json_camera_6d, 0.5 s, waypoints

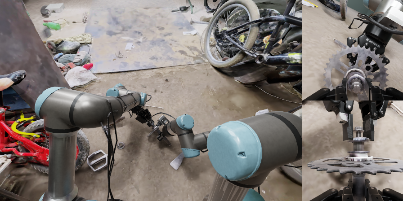R 59 215 990, -33 38 86, 66 -56 50, 23. L -1 144 990, 69 73 -6, -39 31 -87, 36. Camera 925, 0 -66 -75
{"right": {"position": [0.059, 0.215, 0.990], "rotation": [-0.672, -0.737, 0.065, 0.662, -0.559, 0.499], "gripper": 0.023}, "left": {"position": [-0.001, 0.144, 0.990], "rotation": [0.612, -0.616, -0.496, -0.394, 0.306, -0.867], "gripper": 0.036}}

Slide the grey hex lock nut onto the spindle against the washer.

{"right": {"position": [0.058, 0.216, 0.990], "rotation": [-0.673, -0.737, 0.065, 0.661, -0.560, 0.500], "gripper": 0.000}, "left": {"position": [0.011, 0.154, 0.990], "rotation": [0.611, -0.617, -0.496, -0.394, 0.307, -0.866], "gripper": 0.000}}
